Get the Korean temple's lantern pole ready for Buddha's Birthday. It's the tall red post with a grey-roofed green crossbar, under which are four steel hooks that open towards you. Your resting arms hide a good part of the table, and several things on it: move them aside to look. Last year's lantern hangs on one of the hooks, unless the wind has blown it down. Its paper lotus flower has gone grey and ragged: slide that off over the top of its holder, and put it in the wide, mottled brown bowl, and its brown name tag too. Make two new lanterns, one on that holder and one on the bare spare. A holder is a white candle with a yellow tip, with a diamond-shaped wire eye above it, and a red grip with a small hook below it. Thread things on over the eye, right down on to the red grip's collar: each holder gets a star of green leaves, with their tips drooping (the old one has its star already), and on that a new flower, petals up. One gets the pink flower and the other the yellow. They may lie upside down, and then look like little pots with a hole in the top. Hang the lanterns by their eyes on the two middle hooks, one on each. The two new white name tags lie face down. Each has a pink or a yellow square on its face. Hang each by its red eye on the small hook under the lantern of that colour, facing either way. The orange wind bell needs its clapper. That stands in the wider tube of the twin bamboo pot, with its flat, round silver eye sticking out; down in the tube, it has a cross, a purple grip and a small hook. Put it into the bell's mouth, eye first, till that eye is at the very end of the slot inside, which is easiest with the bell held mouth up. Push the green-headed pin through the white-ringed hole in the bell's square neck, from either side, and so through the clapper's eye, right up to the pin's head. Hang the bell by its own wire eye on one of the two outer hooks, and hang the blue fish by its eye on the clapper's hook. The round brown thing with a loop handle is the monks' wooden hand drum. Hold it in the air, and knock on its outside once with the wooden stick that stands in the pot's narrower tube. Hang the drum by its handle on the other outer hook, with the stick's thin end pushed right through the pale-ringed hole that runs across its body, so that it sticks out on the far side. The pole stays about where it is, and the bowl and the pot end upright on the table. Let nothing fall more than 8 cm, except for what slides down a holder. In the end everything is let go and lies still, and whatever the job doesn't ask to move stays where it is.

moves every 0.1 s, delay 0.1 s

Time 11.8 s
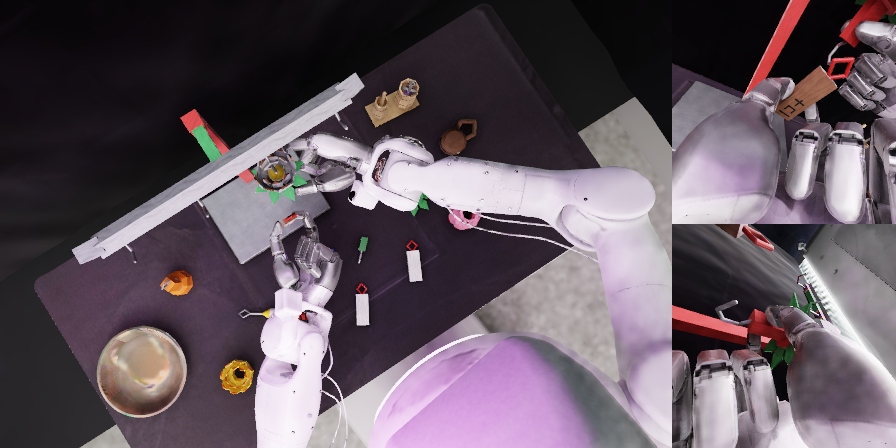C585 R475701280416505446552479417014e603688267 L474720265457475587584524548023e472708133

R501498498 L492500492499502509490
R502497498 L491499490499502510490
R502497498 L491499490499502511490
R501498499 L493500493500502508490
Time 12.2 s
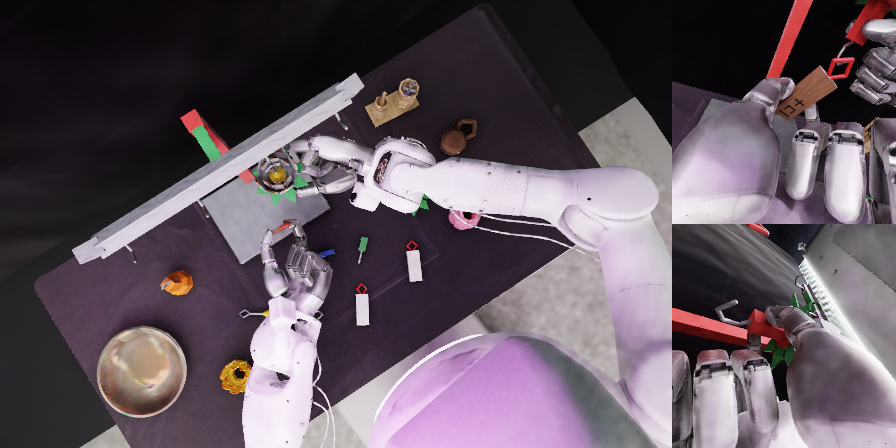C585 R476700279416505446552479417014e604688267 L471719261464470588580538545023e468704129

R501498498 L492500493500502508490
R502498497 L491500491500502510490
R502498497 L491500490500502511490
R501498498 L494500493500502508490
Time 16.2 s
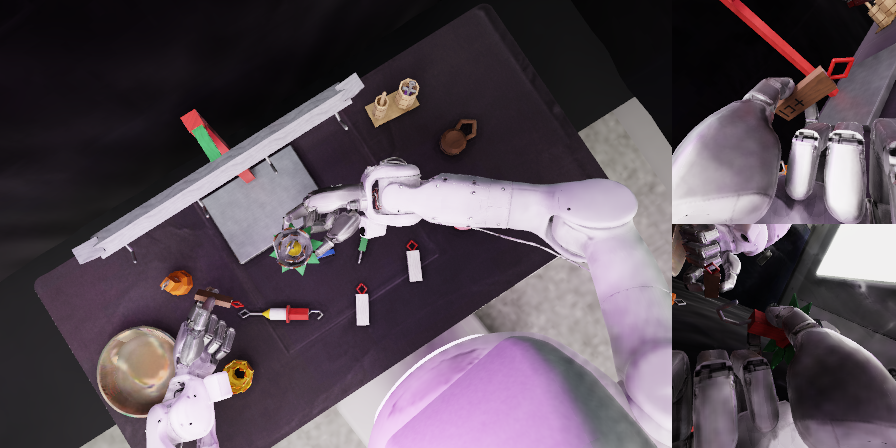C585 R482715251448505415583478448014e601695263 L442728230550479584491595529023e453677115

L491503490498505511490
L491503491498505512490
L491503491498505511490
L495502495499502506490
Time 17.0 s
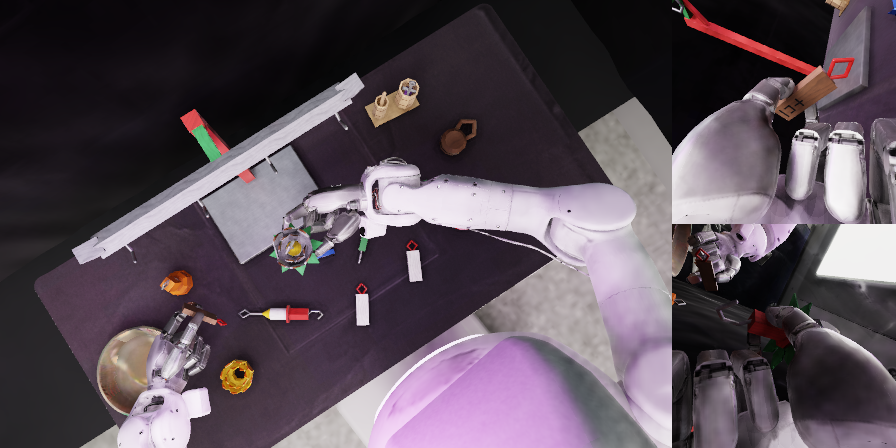C585 R482715251448505415583478449014e601697262 L435731222564502577466590526023e452672114

L491503490496505511490
L490503490496505510490
L494502495498503505490
L495502495498503506490
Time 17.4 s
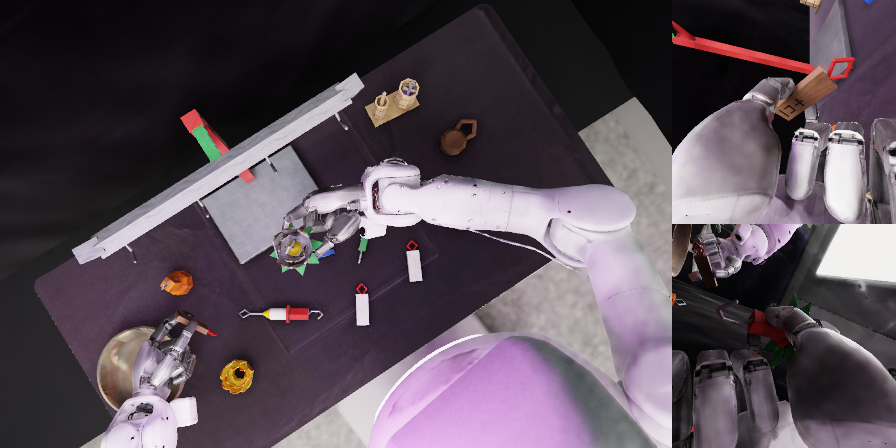C585 R482715251448505415583478448014e602697261 L431732219567514573456586524023e451670114

L493504491496505509490
Re501506495 L490503490496505510490
Re501506495 L494502495497503506490
L495501495497503506490
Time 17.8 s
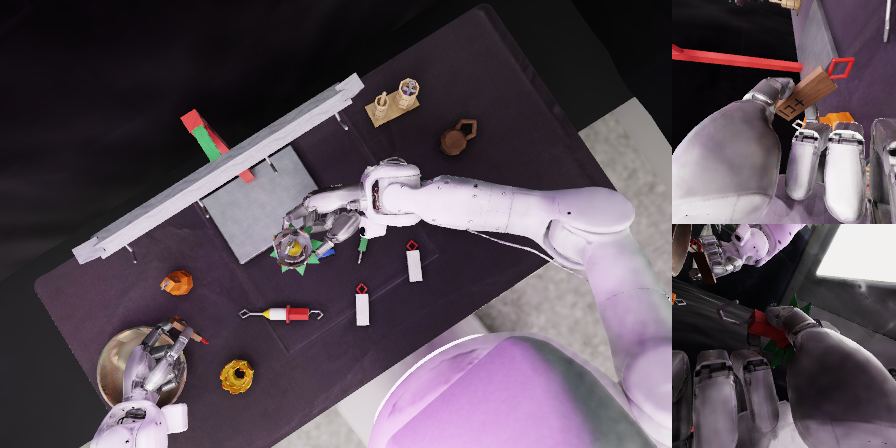C585 R482715251448505415583478449014e602698260 L428734215569526567447582523023e451669114

L493503491496504509490
L491503490495505509490
L494502495497503505490
L494502495497503506490
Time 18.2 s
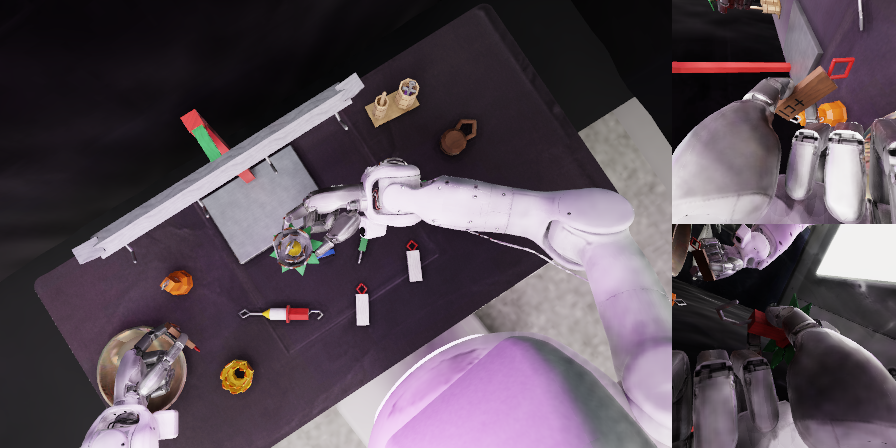C585 R482715251448505415583478448014e602699260 L425735212569538561440577522023e451667114

L492503491495505509490
L491503490494505509490
Re501505495 L495502494496503505490
Re501506495 L494502494497502506490
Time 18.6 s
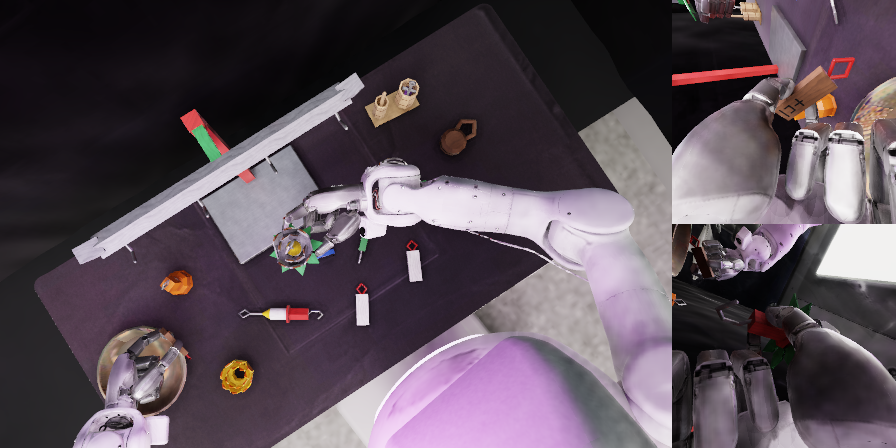C585 R481714251448505415583478448014e602699260 L422737209568549554432571521023e450666114

L491503491495504509490
L491503491494505509490
L495502494496503505490
L494502493496502505490
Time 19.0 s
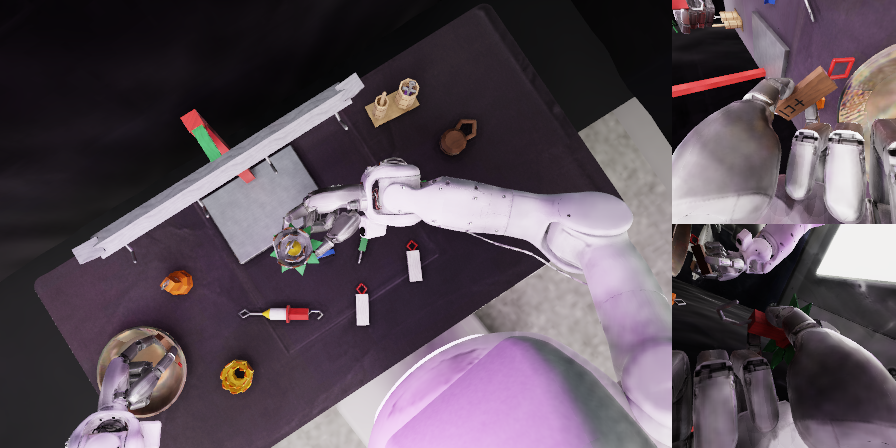C585 R482715251448505415583478448014e602700259 L419738205564562545425563520023e450665113

L491503491494504508490
L491503491494505509490
L494502493496503506490
L494502493495502505490
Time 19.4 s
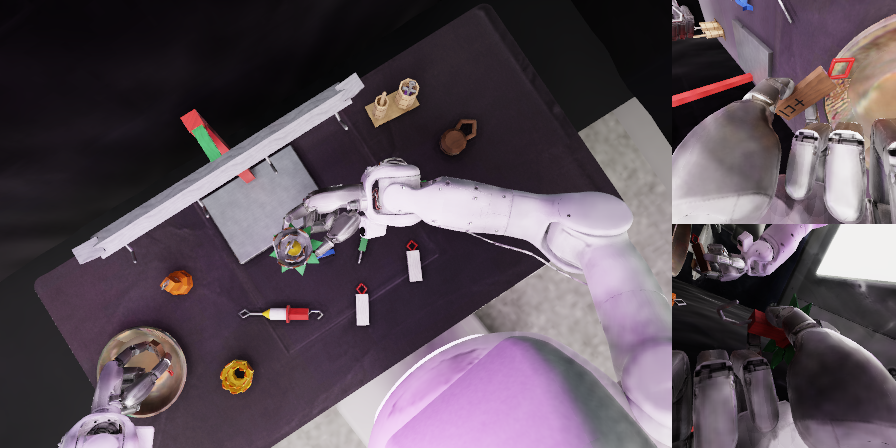C585 R482715251448505415583478448014e602700258 L415739201560571538420557520023e450664113

Re500505496 L492504491494503507490
Re500505495 L491503491494504508490
L494502493495503506490
L494502493495503506490
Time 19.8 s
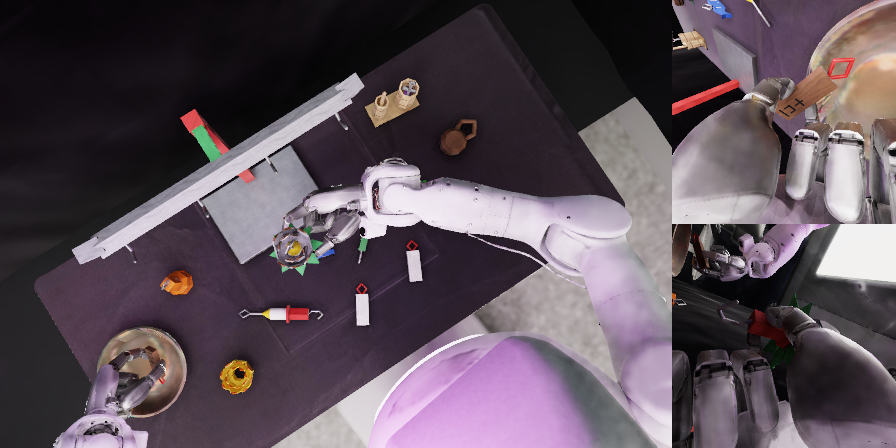C585 R482715251448505415583478448014e602701258 L412741198554579529416550519023e450663113

L492503491494503507490
L491504490494503508490
L493503492495503506490
L493503493495502506490
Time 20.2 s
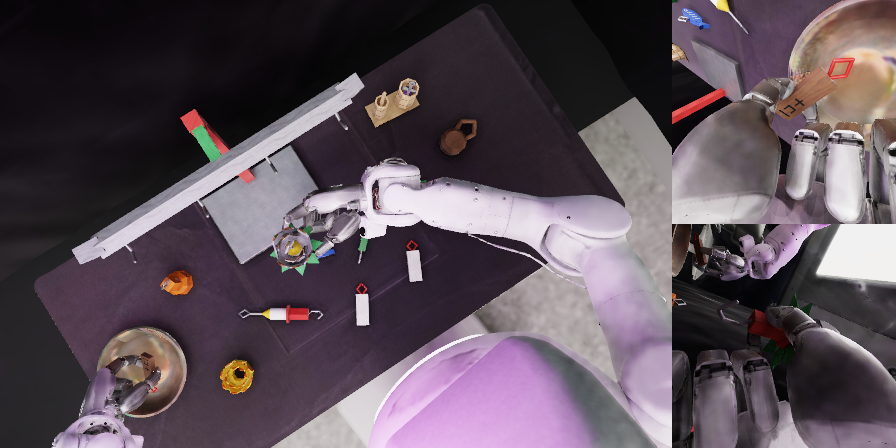C585 R482715251448505415583478448014e602701258 L409742194546587519412543519023e450662113

L492504491495503507490
L492504492495503507490
L493503494495502506490
L495505495497501504490
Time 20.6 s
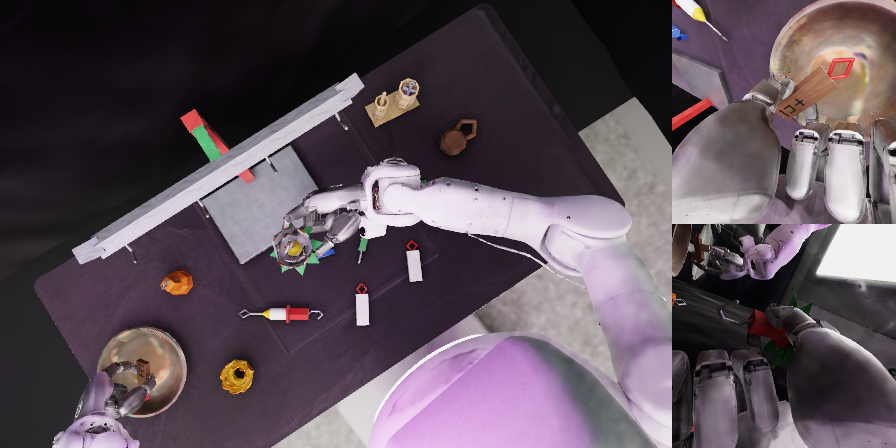C585 R482715251448505415583478448014e602702257 L405744190537592510408535520023e450662113

Re500505496 L497508497498501503490
Re500505495 L498508497
L498507497499500502490
L498506498498501502490
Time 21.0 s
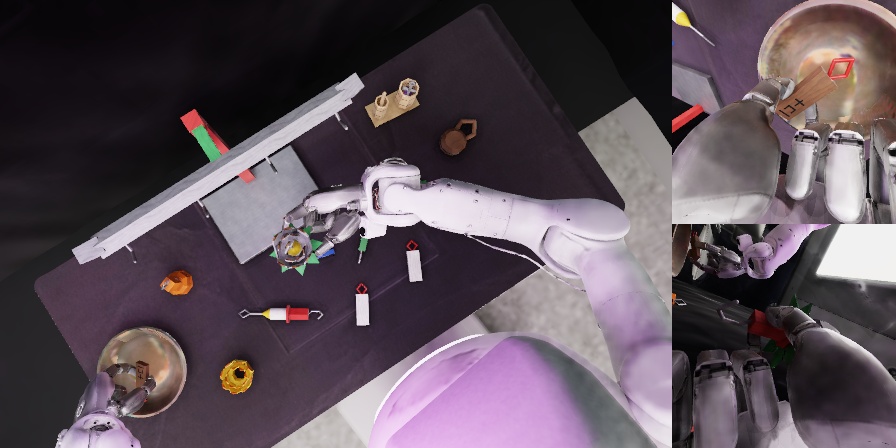C585 R482715251448505415583478448014e602703256 L404747189534594508407532520023e450663113

L498504499
L499504499
L500505500
L500505500
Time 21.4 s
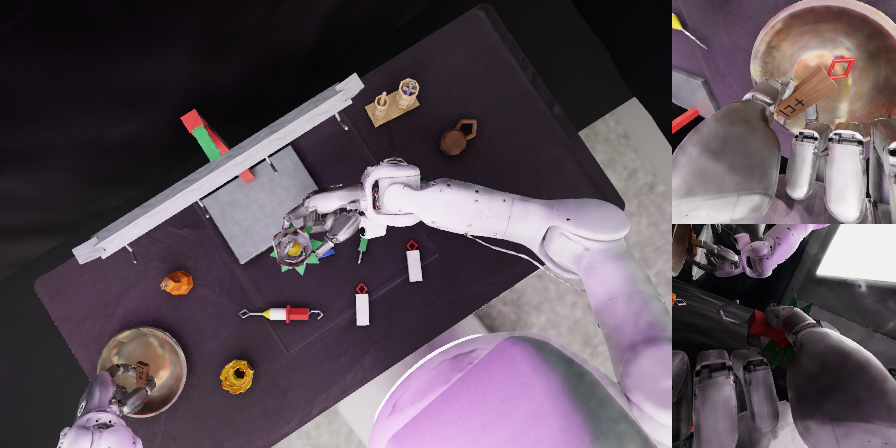C585 R482715251448505415583478448014e602703256 L403749188534594506407532520023e450664114

L500505500
L500504500
L500503500
L500504500
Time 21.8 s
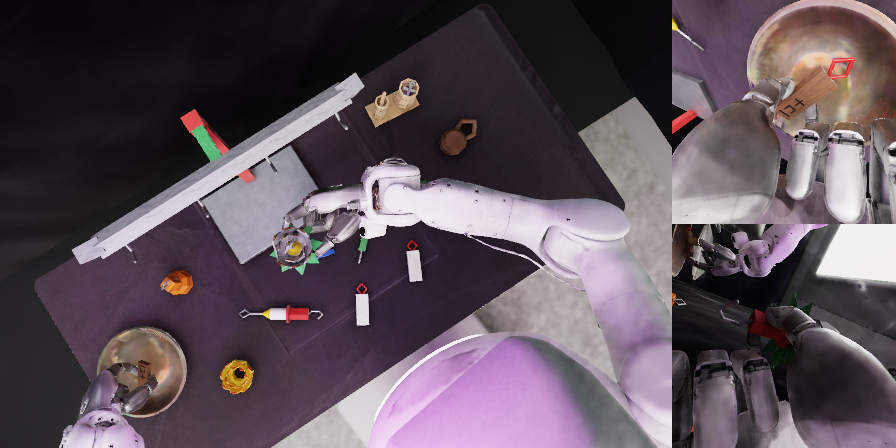C585 R482715251448505415583478448014e602703256 L403751188534594506407532520023e450665115

L500504500
L500503500
Re500504496 L500503500
Re500505495 L500504500
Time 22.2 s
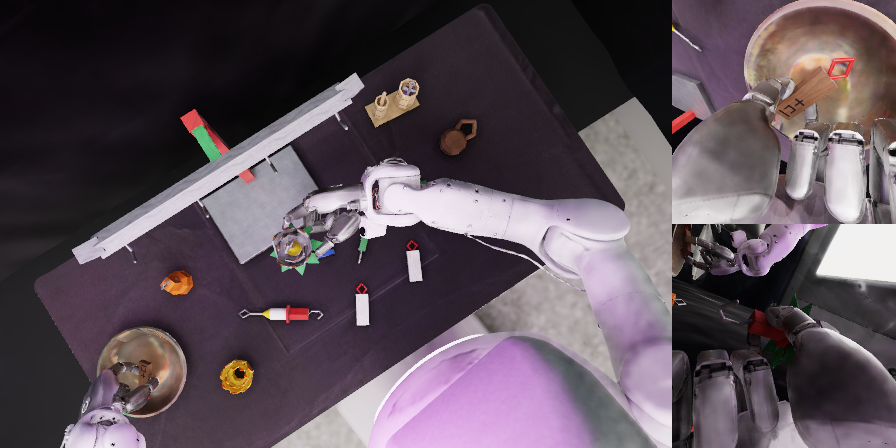C585 R482715251448505415583478448014e602703256 L403752188534594506407532520023e450665115

L500504500
L500504500
L500503500
L500503500
